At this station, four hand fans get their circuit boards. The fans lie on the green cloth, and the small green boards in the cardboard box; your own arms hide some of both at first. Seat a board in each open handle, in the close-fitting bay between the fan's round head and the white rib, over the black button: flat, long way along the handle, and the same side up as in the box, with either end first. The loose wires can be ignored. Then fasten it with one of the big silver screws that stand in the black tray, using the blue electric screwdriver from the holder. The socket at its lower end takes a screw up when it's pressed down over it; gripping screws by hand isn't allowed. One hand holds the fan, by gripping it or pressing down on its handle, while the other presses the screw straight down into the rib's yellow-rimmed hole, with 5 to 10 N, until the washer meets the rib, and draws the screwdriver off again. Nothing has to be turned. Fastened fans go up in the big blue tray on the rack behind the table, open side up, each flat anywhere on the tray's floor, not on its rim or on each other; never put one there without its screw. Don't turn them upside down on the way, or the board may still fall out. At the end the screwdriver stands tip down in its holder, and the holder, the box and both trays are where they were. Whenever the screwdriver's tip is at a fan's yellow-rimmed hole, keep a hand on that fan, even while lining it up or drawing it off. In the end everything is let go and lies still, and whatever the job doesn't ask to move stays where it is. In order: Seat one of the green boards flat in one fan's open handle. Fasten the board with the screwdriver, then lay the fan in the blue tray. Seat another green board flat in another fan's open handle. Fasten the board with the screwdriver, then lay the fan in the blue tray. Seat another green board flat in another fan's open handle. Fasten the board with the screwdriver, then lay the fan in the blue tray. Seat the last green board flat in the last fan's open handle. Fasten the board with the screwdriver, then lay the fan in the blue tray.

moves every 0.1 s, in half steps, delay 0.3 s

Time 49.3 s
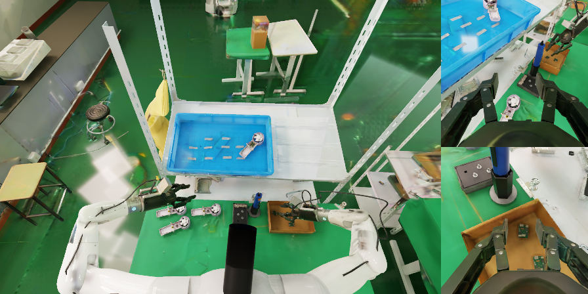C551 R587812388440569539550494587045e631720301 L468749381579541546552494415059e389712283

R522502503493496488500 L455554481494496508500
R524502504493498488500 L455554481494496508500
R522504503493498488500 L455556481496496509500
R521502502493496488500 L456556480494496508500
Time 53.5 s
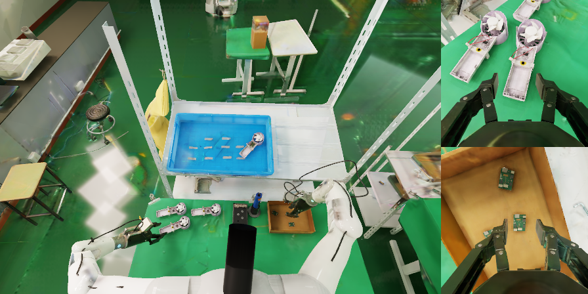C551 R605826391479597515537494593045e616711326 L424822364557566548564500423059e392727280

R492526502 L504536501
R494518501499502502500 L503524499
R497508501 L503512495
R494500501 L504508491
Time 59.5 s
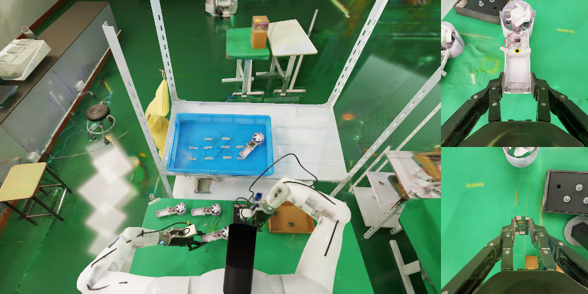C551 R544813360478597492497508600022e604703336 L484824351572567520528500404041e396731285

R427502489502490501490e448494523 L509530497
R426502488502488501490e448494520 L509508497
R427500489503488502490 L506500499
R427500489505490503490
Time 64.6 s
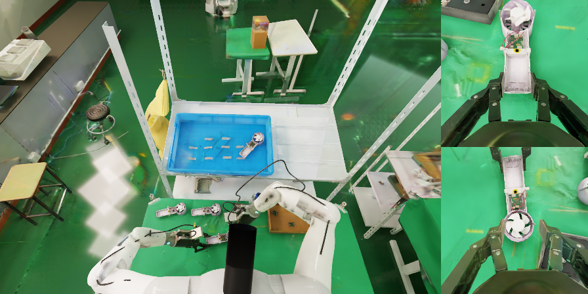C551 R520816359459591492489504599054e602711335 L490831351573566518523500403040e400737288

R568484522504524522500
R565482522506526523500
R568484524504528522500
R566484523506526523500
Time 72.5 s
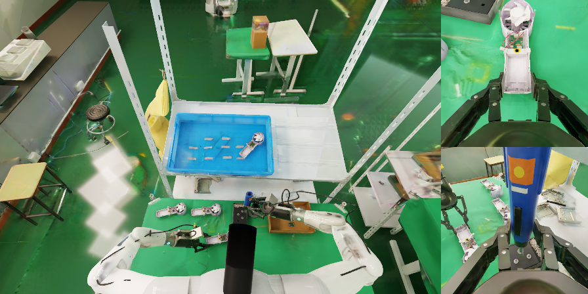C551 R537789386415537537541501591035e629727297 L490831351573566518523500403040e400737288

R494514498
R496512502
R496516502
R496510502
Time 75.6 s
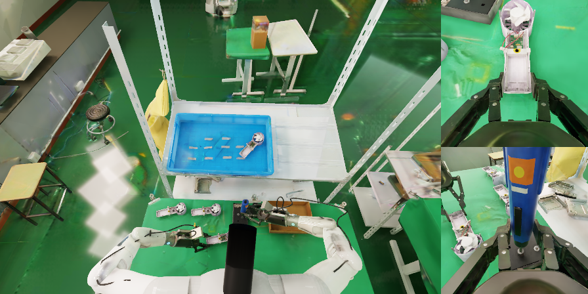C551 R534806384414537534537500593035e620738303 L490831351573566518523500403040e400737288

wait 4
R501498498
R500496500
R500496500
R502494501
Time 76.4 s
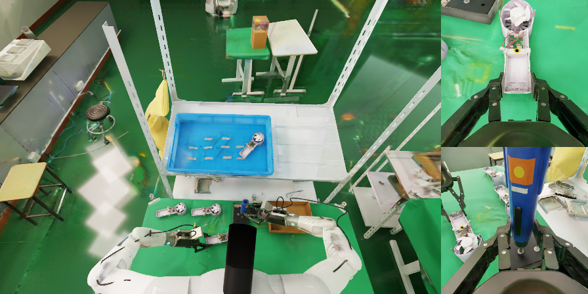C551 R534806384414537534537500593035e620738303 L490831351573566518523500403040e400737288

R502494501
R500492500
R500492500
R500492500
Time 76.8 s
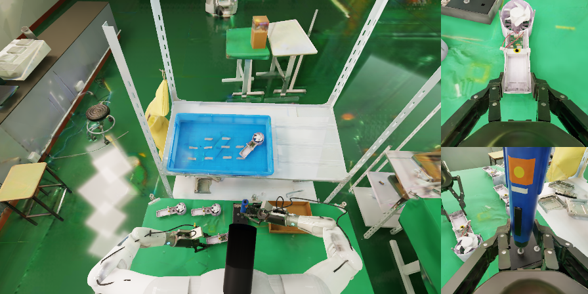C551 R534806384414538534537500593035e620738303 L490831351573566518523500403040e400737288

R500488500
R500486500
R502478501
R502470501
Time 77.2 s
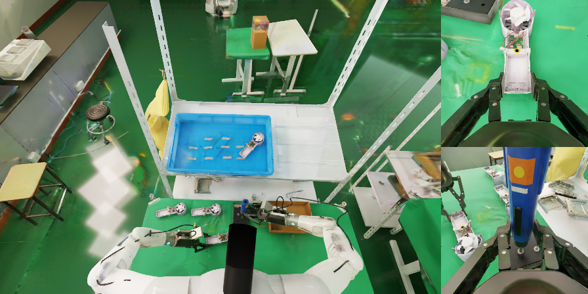C551 R534805384414538534537500593035e621737303 L490831351573566518523500403040e400737288

R501476503
R501490503
R500496500
R500494500
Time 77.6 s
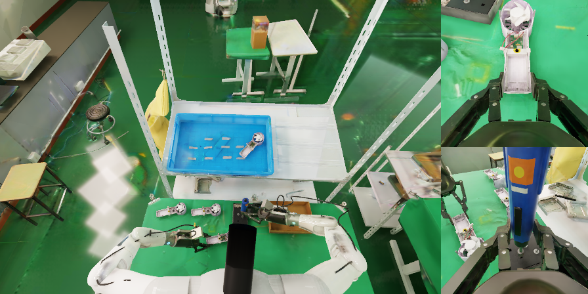C551 R534802384414538534537501593035e623735302 L490831351573566518523500403040e400737288

R500494500
R499494502
R499496502
hold
hold
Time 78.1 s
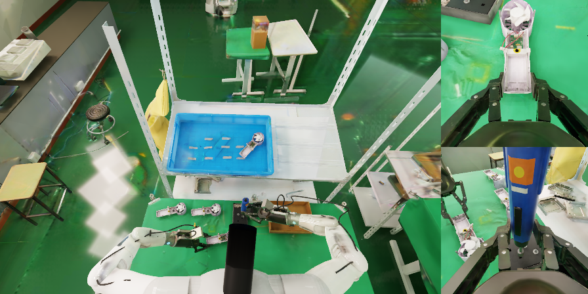C551 R534801384414538534537500593035e623734301 L490831351573566518523500403040e400737288

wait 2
R479470481500496500490
R458442462500492500490
R450458449502488501490
R455488453501486498490
R452502450498482499490
R448498452500480500490
R446498451500482500490
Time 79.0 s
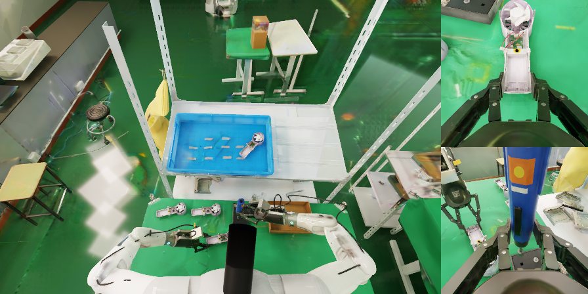C551 R526793377412537529531501595035e627731299 L490831351573566518523500403040e400737288

R447500450501482498490
R446500451501482498490
R447500454500482500490
R469500471500488500490
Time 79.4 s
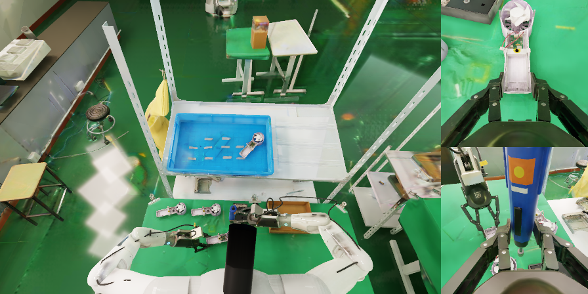C551 R516792367409537517519501598035e625731302 L490831351573566518523500403040e400737288

R472502474500490500490
R472508474500490500490
R465508469500488500490
R480506484500492500490
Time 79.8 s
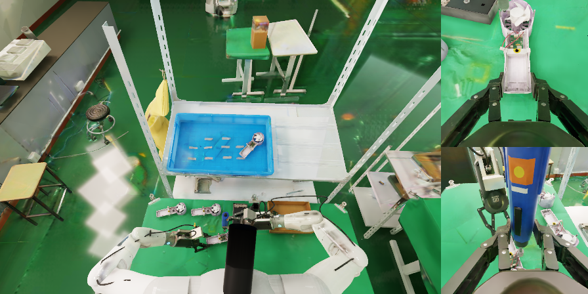C551 R508792360407537509510501600035e623732305 L490831351573566518523500403040e400737288

R490512493
R494520494
R493524493
R496522495500498500490
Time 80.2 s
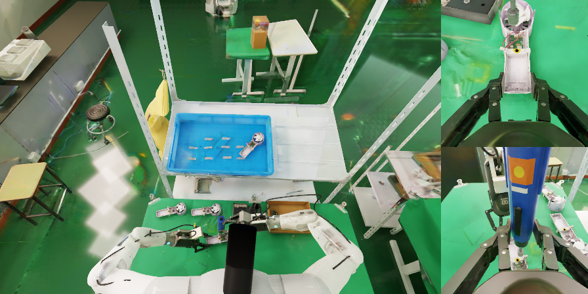C551 R502793356407537503503501600035e620734307 L490831351573566518523500403040e400737288

R495518497
R494516494
R494516494500498500490
R497516498
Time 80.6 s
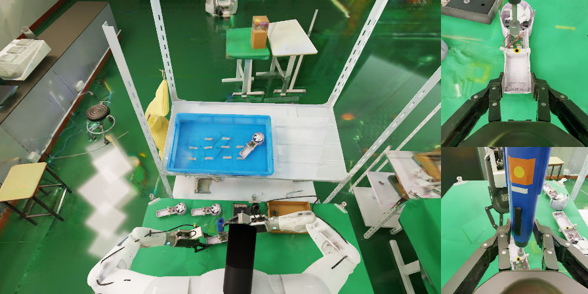C551 R502797355407537502502500600035e619736307 L490831351573566518523500403040e400737288

R497508498
R498504496
R499504497
hold
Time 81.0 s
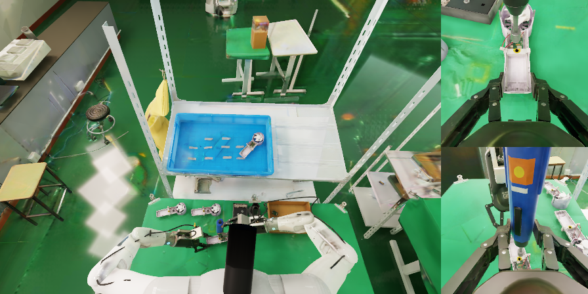C551 R501799354407537501502500600035e617737308 L490831351573566518523500403040e400737288

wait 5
R501512498
R502520497
R501516496
R498510499
R499508502
R500508500
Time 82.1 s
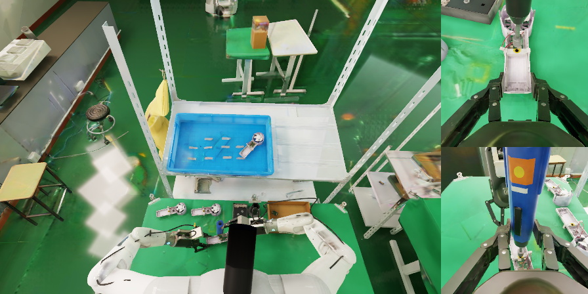C551 R501802353407537501501500600035e616739308 L490831351573566518523500403040e400737288

R498506499
R498506499
R498506499
R501508498
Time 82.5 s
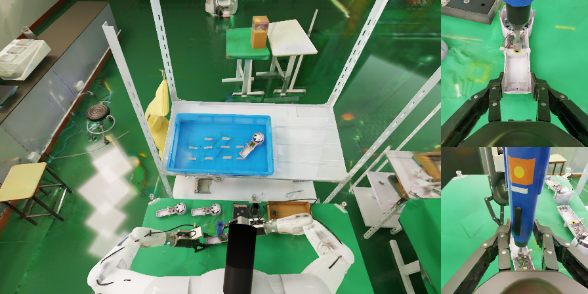C551 R501804354407537501501500600035e615740308 L490831351573566518523500403040e400737288

R501510498
R500506500
R500504500
R501504498
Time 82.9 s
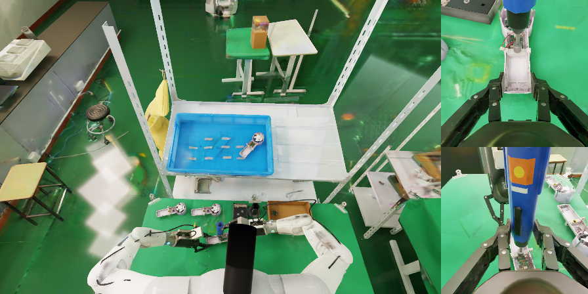C551 R501806353407537501501500600035e614741308 L490831351573566518523500403040e400737288

R501504498
R501504498
R501504498
R501504498
R503504499
R503504499
R503504499
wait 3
R500492500
R499482502
R500466500
R497448501
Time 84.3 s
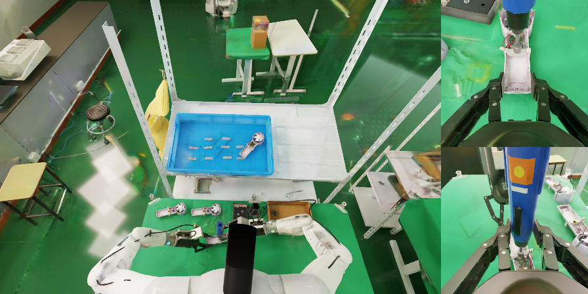C551 R501806354407536501502500600035e614741308 L490831351573566518523500403040e400737288

R495456504 L496502502
R497478505
R496488502
R496486502
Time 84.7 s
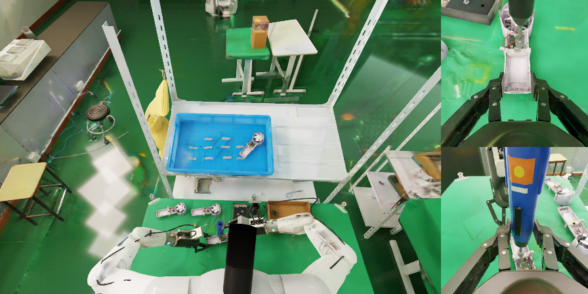C551 R501801353407538501501501600035e617738307 L490831351573566518523500403040e400737288

R496486502
R496486502
R495488504
R496492502
R497496501
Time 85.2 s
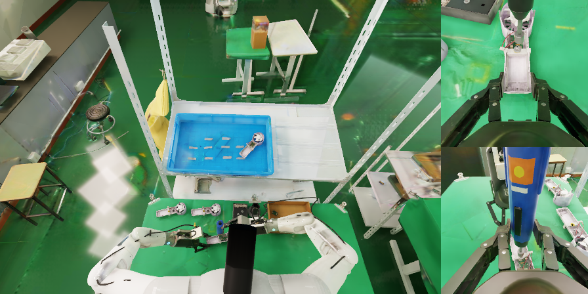C551 R501800353407538501501501600035e618737307 L490831351573566518523500403040e400737288

hold
hold
hold
R500470500
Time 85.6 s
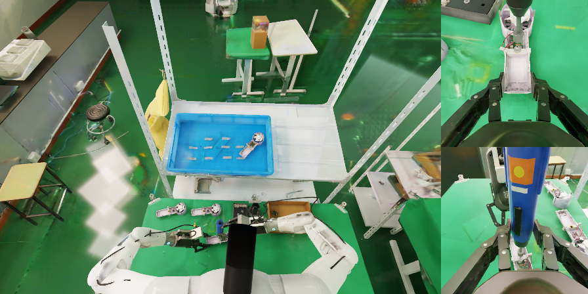C551 R501799353407537501501500600035e618737307 L490831351573566518523500403040e400737288

R500442500
R510432510
R519440515501504498490
R534454525501510498490
R544466535501514498490
R553482546501518498490
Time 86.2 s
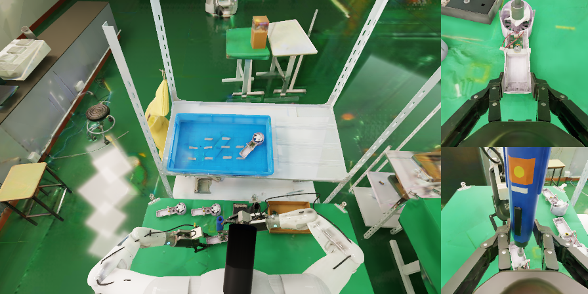C551 R501788354407536501502501600035e622732307 L490831351573566518523500403040e400737288

R555490547501518498490
R558498546500520500490 L491472499500502500490
R558498546500520500490 L483444496498504499490
R558500546498520499490 L482428502
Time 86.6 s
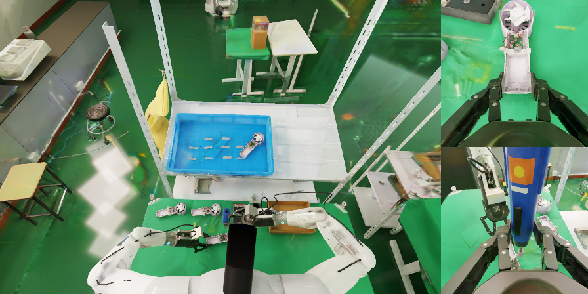C551 R510782361408537511512500599035e627726303 L490831351573566518523500403040e399736288

R558498546500520500490 L485426504499502497490
R560500548500520500490 L493426507499502494490
R561500546498518499490 L498426511500502493490
R560498548499518497490 L506426516501500491490
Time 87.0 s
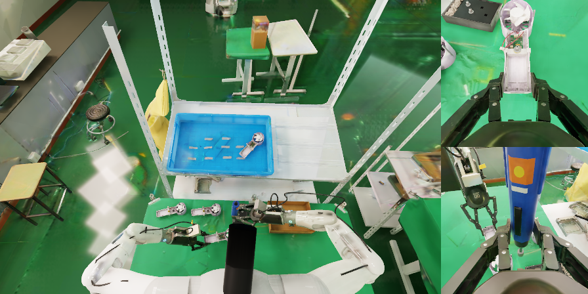C551 R521781370410537523525500597035e631724298 L487821350573566515522499402040e397731288

R558498546500520500490 L510428521501498491490
R559498545500520500490 L514428522501500491490
R559500545500518500490 L514428522500500490490
R560498548500520500490 L514428522500498490490
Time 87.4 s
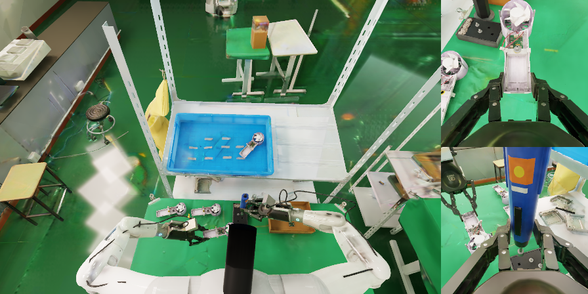C551 R532780380414537534537501593035e633722294 L487807352577562515521497402040e395727289

R558500546498520499490 L517428521501498491490
R556508543499518497490 L515428520501500491490
R554514541501518498490 L514428522501500491490
R540542527500512500490 L517428521501498491490
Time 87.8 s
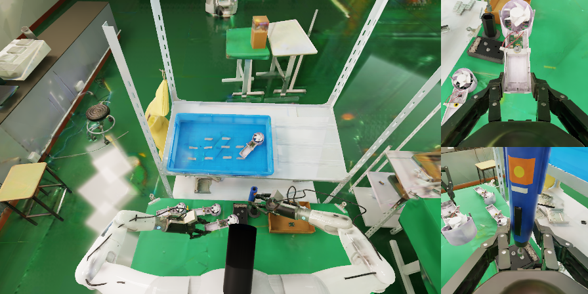C551 R544779389419537546549501587035e634721291 L489794356580558515522495403040e394724292

R522562515500506500490 L518426520502498489490
R503550502 L515428520501498491490
R498524499 L514428522501496491490
R502512501 L516428523501498491490
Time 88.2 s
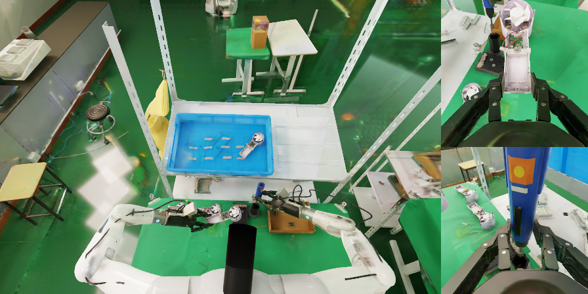C551 R553782396424537554558500582035e634722290 L492782360583554516523494403040e394721294

R500514500 L517428521501498491490
R498516499 L517430528502496494490
R498516499 L518432527502496494490
R501516498 L518434534503494495490
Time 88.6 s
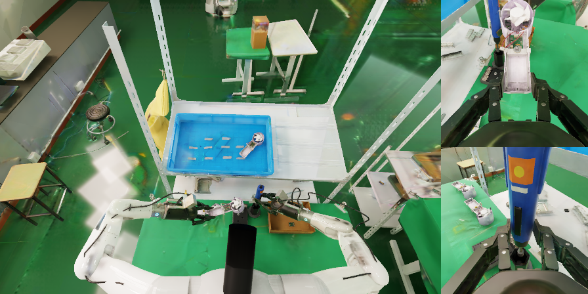C551 R553789396424537554558500581035e632727291 L495766365586548518525493403040e394719296

R501514498 L519438537503492495490
R501514498 L520442545502492497490
R498516499 L520448550502492497490
R500516500 L520454557503490499490
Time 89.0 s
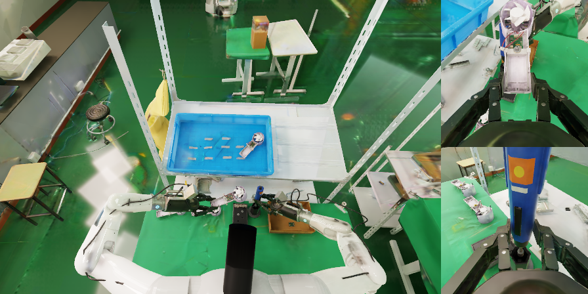C551 R553792396424537554558500581035e631729291 L498753371587544522529492405040e395716300

R498516499 L517462560502488501490
R499516497 L518468563503488502490
R499516497 L519474564503488502490
R501514498 L520480567504488505490
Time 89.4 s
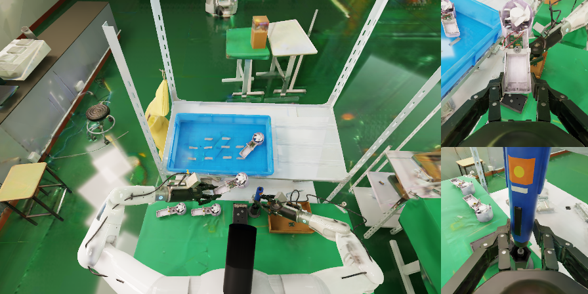C551 R553794396424537554558500581035e630730292 L500745380586543528534492406040e397713304

R500514500 L520484567503488507490
R500516500 L519490568503486507490
R499516497 L518492570503486507490
R499514497 L518494570503486507490
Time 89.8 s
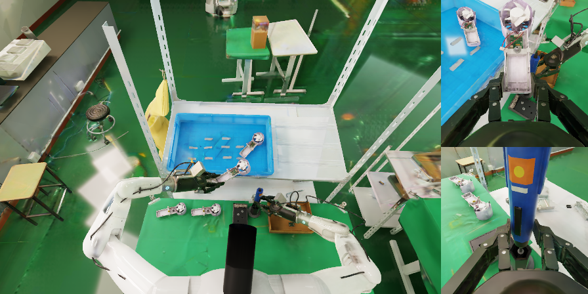C551 R553797396424537554558500581035e629732292 L504739394581545537544494411040e401709311

R499516497 L517494572503486507490e534490540
R500516500 L515498571504484508490e535492538
R498516499 L518496570504484508490
R498514499 L521494569504486508490
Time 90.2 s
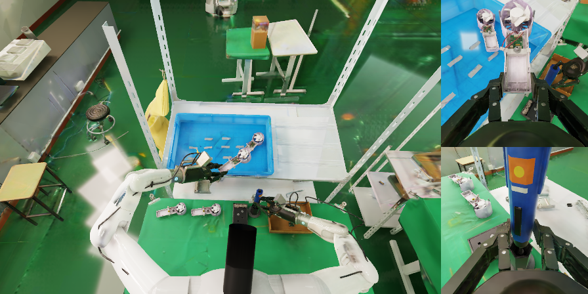C551 R553799396424537554558500581035e628733293 L506738407576548545553496415040e405706318

R499514497 L518494570503486507490
R501516498 L518494570504484508490
R501518498 L518496570504484508490
R499516497 L519502568504486508490
